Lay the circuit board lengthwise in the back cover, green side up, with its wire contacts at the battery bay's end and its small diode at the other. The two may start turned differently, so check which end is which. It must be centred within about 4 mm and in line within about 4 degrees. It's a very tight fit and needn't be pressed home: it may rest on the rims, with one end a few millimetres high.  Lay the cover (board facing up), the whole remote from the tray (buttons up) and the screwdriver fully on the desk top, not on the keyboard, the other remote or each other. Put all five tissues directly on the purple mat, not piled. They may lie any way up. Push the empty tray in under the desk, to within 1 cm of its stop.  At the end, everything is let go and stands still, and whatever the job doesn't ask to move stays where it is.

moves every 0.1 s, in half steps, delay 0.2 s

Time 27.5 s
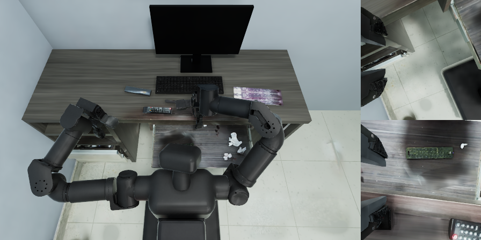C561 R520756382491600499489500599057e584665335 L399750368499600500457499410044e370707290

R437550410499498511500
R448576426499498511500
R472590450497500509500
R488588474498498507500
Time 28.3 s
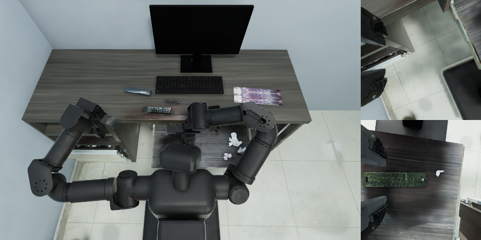C561 R504777358479598498488500599057e582673343 L399750368499600500457499410044e370707290

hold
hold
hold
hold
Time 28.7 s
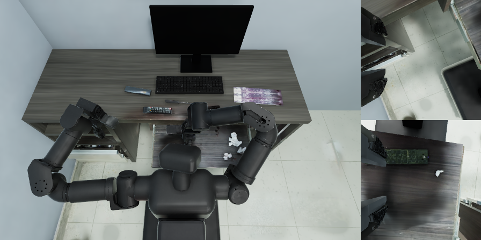C561 R504777358479598498488500599057e582673343 L399750368499600500457499410044e370707290

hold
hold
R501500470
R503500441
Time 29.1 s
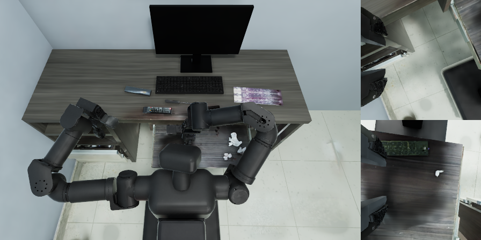C561 R504777358479598498488500599057e582673343 L399750368499600500457499410044e370707290

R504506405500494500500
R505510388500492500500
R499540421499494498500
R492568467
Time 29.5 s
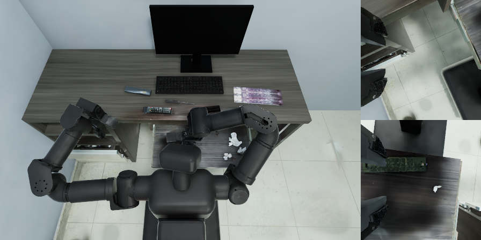C561 R504778342478598497487500599057e581671343 L399750368499600500457499410044e370707290

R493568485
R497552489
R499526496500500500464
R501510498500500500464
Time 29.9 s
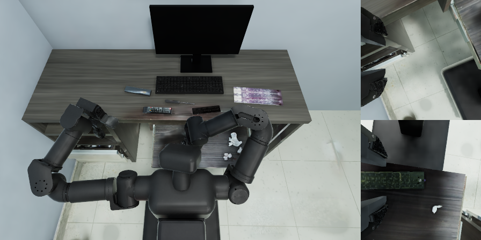C561 R502788338479598497486500599057e577673346 L399750368499600500457499410044e370707290

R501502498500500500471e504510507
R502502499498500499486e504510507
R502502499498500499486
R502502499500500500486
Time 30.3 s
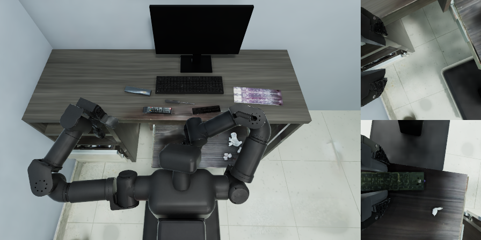C561 R501790337479598497486500599036e576675347 L399750368499600500457499410044e370707290

hold
hold
hold
hold
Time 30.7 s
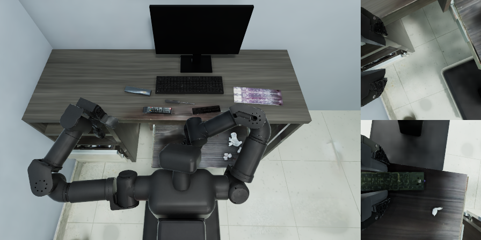C561 R501790337479598497486500599036e576675347 L399750368499600500457499410044e370707290

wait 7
R503482497
R503464497
R499450502
R497448505
R495466506
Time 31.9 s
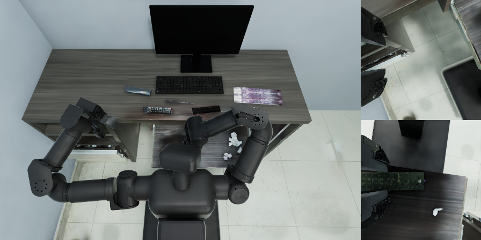C561 R502786336479598496486501599036e577674346 L399750368499600500457499410044e370707290

R495486506
R498496501
hold
hold
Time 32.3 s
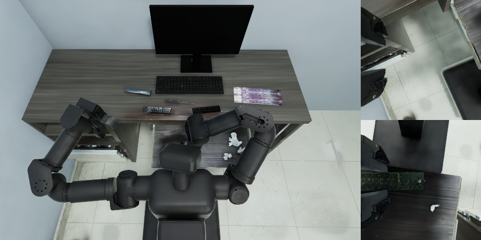C561 R502781337479598497486500599036e580671343 L399750368499600500457499410044e370707290

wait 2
R516486526
R532474551
R550456581
R562448594
R568444605
R566444601
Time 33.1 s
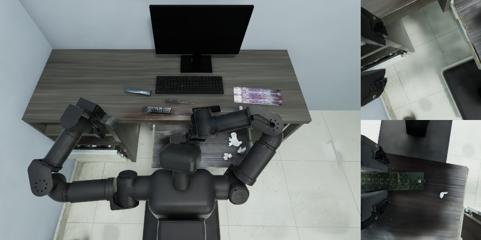C561 R512773351479598497485500599036e591673339 L399750368499600500457499410044e370707290

R569444602
R569446602
R569448602
R569446602
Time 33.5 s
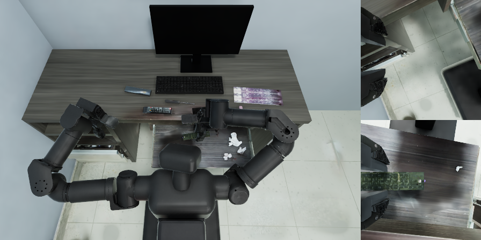C561 R526761372479598497485500599036e602677333 L399750368499600500457499410044e370707290

R571446604
R572446606
R573452609
R573456609
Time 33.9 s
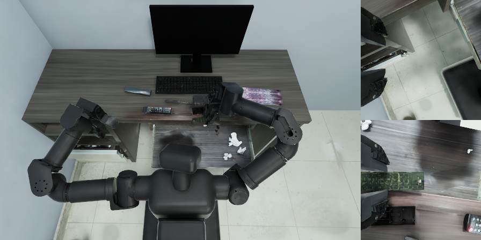C561 R540750392479598497485500599036e605678332 L399750368499600500457499410044e370707290

R553508578e493530531
R534556548500504500490e502540529
R510552514
R503518503
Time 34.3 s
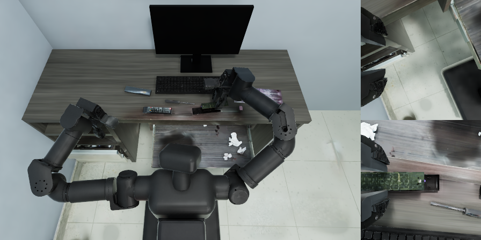C561 R551750409479598498487499599036e604681335 L399750368499600500457499410044e370707290

hold
hold
R474506497
R448510493
R436518488
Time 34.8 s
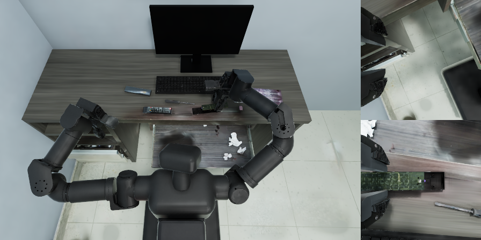C561 R551752409479598498487500599036e603683337 L399750368499600500457499410044e370707290

R438522490
R464526492
R488528495
R501518498498500501514
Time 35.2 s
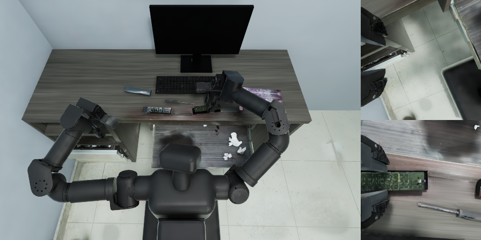C561 R540755408479598498487499599036e599682340 L399750368499600500457499410044e370707290

R501510498
hold
R500502500499500498494
hold
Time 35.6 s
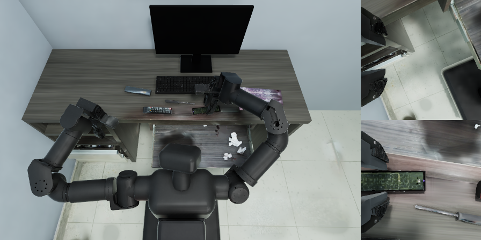C561 R539758407479598497487500599045e599683341 L399750368499600500457499410044e370707290

hold
R502500499500500500505
R502500499500500500508
R500500500500500500507
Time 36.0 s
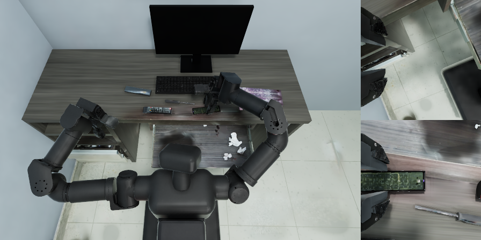C561 R539758407479598497486500599039e598683341 L399750368499600500457499410044e370707290

hold
hold
hold
R500476492502508501500
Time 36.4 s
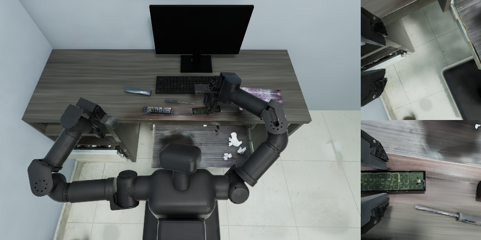C561 R539758407479598497487500599046e599683340 L399750368499600500457499410044e370707290

R499454484504514501500
R497468463512532505500
R497500442517550507500
R500516433514546504500
R497510442513538502500
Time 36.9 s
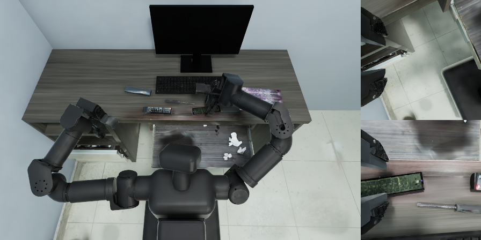C561 R539754403476597507506495600046e602681336 L399750368499600500457499410044e370707290

R497508457512532505500
R499508463509526503500
R501508468509526503500
R501508468509526503500
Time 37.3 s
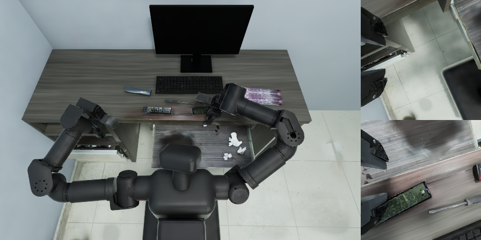C561 R538757391478595523536486592046e609683332 L399750368499600500457499410044e370707290

R503508470509530503500e513480467
R503510468510532505500e516476462
R508520466514542506500
R507528462516550510500
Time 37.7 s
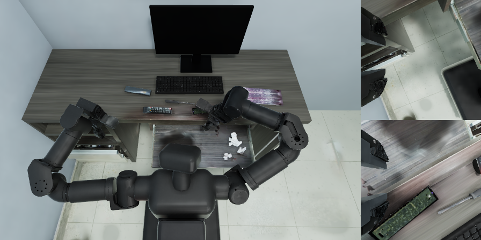C561 R538758385480593532552483583046e612683328 L399750368499600500457499410044e370707290

R504538465517554514500
R502544472520556517500
R501550483519554521500
R500556492518552524500
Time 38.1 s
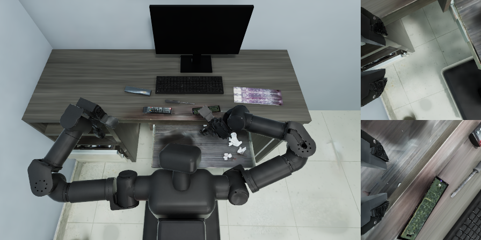C561 R539763381487585551581479555046e618686321 L399750368499600500457499410044e370707290

R498558507518550526500
R498564513517546528500
R501562516514538525500
R502558514510532520500
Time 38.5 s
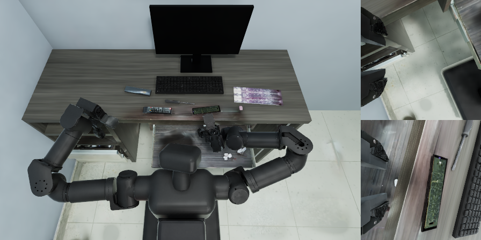C561 R539772385496571570599491514046e621698323 L399750368499600500457499410044e370707290

R501536504503518511500
R501522496497506503500
R500504500
hold
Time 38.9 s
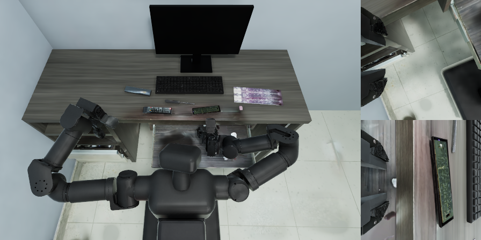C561 R539779387500568573600500500046e619706330 L399750368499600500457499410044e370707290

hold
hold
R505514515504500501500
R507526531510500499500
R510542539506502498500
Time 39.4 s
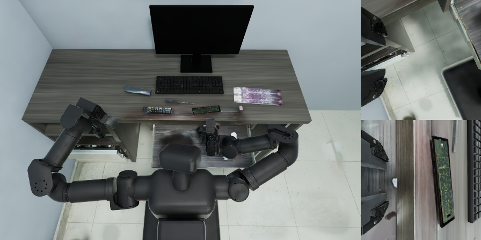C561 R539779388499566575600500500046e618707331 L399750368499600500457499410044e370707290

R507548542
R505536536
R504524526
R500512513502500499468
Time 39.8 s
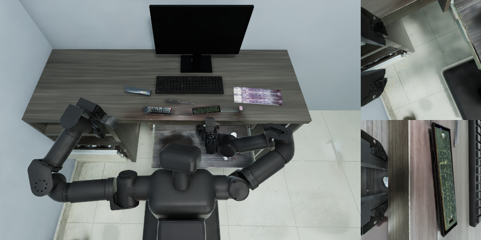C561 R540786395500564576600500500046e617709334 L399750368499600500457499410044e370707290

R500504506502500499468
R500502500500500500474
R502500499498500501489
hold
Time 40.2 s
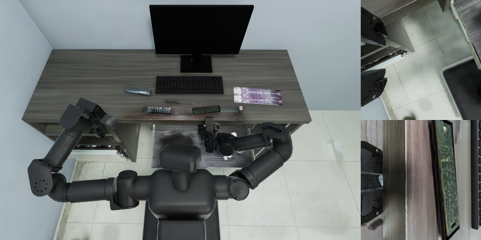C561 R540788398501564577600500500021e616710335 L399750368499600500457499410044e370707290

hold
hold
hold
hold
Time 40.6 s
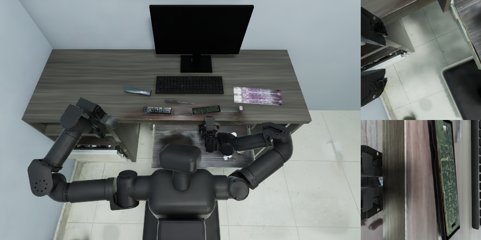C561 R540788398501564577600500500016e616710334 L399750368499600500457499410044e370707290

hold
R498498473
R497494449
R495484430
R498472425
R496458440
R495450457
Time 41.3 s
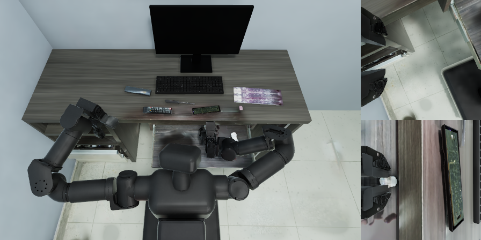C561 R540786388501564577600499499014e618711332 L399750368499600500457499410044e370707290

R497466482
R497484497
hold
hold
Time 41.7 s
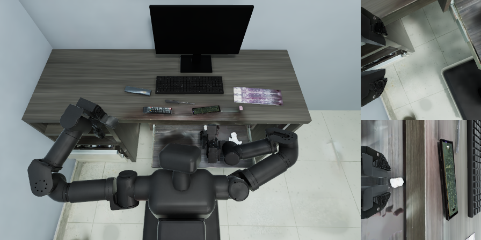C561 R540779381500565576600500500014e621709328 L399750368499600500457499410044e370707290

hold
R503504511489488499535
R507508523479476498535
R511512551483478499527
R510526566485482498511
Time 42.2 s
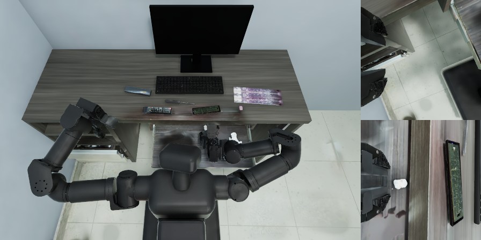C561 R540782380496570571600500507029e622708326 L399750368499600500457499410044e370707290

R509536556491492497500
R504530547
R498522520500500500460
R502510506500500500460
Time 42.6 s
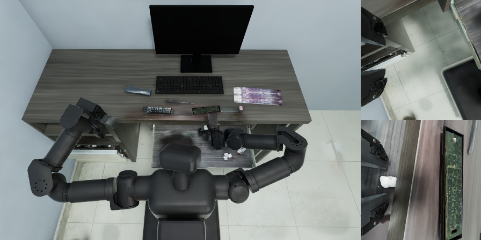C561 R540787391489576564599500517048e623704323 L399750368499600500457499410044e370707290

R500502500500500500460
R500502500500500500479
R502504499500500500492
R503506497
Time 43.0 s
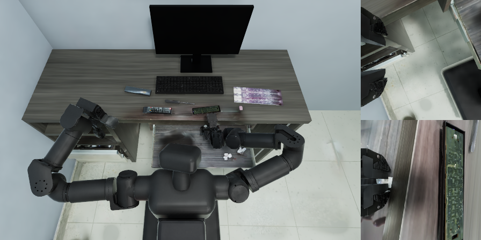C561 R540788392489576564598500517005e622704325 L399750368499600500457499410044e370707290

R503488474
R502472453
R495458443
R492450448
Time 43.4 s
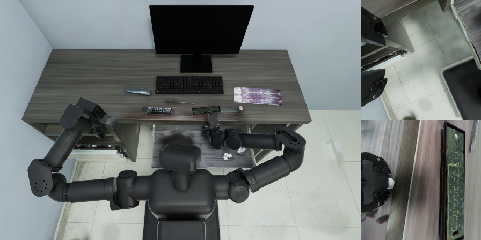C561 R541787389490577564599500517000e623704323 L399750368499600500457499410044e370707290

R493464471
R494482494
R497492505
R499494504
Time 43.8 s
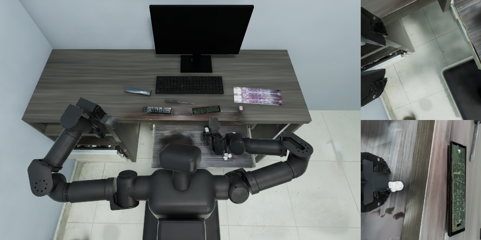C561 R541781380489577563599500517000e626705317 L399750368499600500457499410044e370707290

R499494504
R497494505
R497494503
R499496502
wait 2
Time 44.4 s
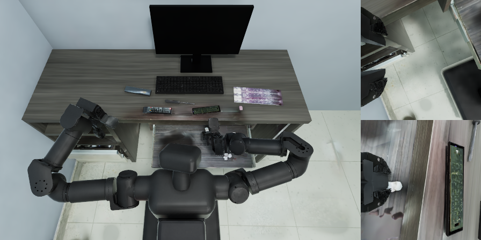C561 R541780381489576564599500517000e626704317 L399750368499600500457499410044e370707290

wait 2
R499494511489510499540
R501488523479520498540
R500476540480524498540
R502476541480524498525
R500484527489514499513
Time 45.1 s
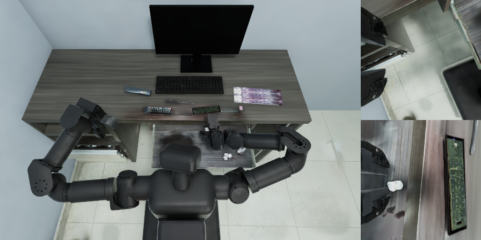C561 R541779383496584554600500506037e622699323 L399750368499600500457499410044e370707290

R501490516499504498507
hold
hold
hold
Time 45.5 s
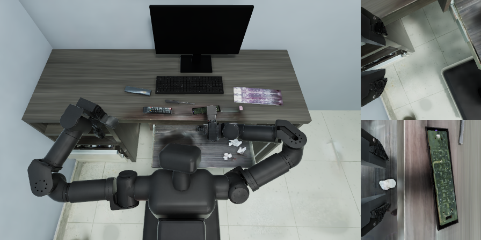C561 R541777386500586550600500500050e618695327 L399750368499600500457499410044e370707290

hold
R508530506
R516558510
R514570512
R505560517
R502532512498502501460
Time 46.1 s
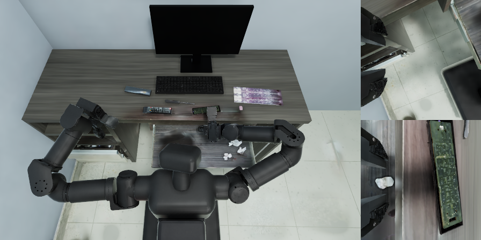C561 R542783389500586551600499500050e618697328 L399750368499600500457499410044e370707290

R502512501498502501460
R500502500500500500460
R500502500500500500476
R501504498500500500488
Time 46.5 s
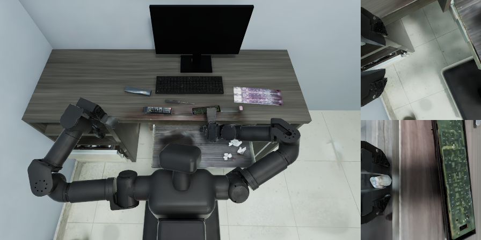C561 R542789391500586550600500500019e616699331 L399750368499600500457499410044e370707290

R503506495
R503488482
R503470468
R497456463
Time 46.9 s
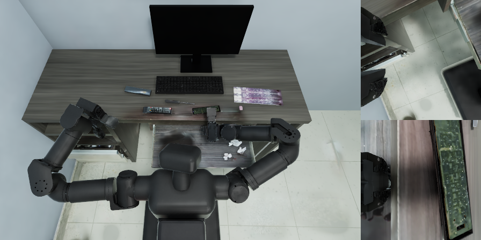C561 R543788390501586550600500499000e617698330 L399750368499600500457499410044e370707290

R493446471
R495464485
R496482499
R497494503
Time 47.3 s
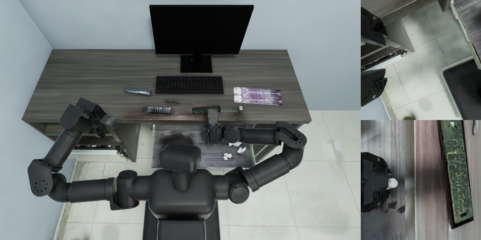C561 R543782383501587549600499499000e619697326 L399750368499600500457499410044e370707290

R497494505
R497494505
R497494505
R499494502
R499496502
hold
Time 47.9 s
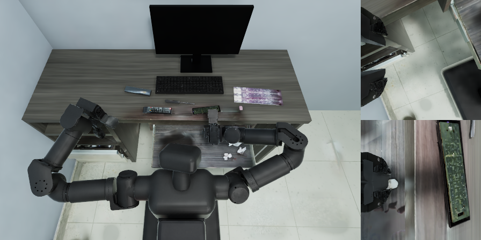C561 R543781383501587550600500500000e620697325 L399750368499600500457499410044e370707290

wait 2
R503496495490498501540
R505492490477496501540
R508484493468494499540
R511480495462492499521
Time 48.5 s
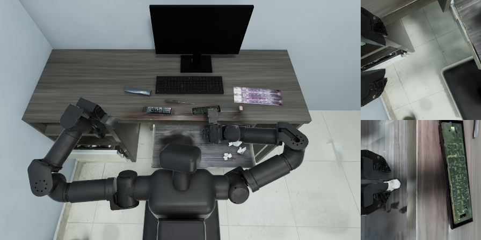C561 R543781381500589545600500501015e619696325 L399750368499600500457499410044e370707290

R510480497466494500509
R509484501475496499500
R504492501487498498500
R504498505
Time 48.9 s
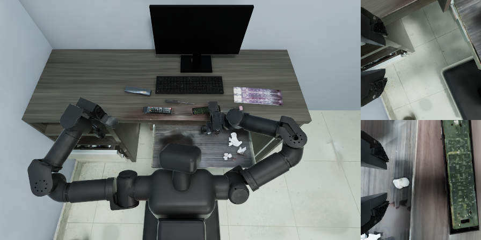C561 R544778379498598521600500506045e616691327 L399750368499600500457499410044e370707290

Re502508501
hold
hold
hold
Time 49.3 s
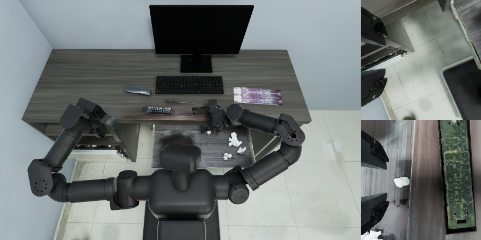C561 R544777379499598518600499507045e615691329 L399750368499600500457499410044e370707290

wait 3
R503520510501488502500
R506542521502476501500
R506558521502480499500
R503564516500488500500
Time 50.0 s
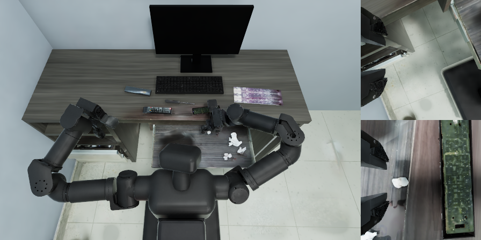C561 R545779381497598519599500513045e615692330 L399750368499600500457499410044e370707290

R500548506
R501532502
R498514501499500498471
R500506500499500498471
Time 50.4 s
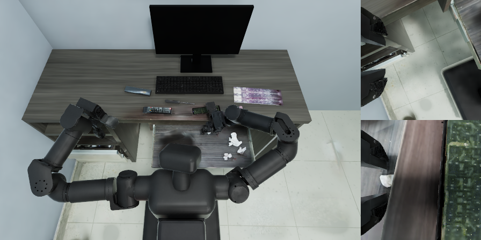C561 R545790384496598519598500521045e614696333 L399750368499600500457499410044e370707290

R500500500500500500476
R500500500500500500490
hold
hold
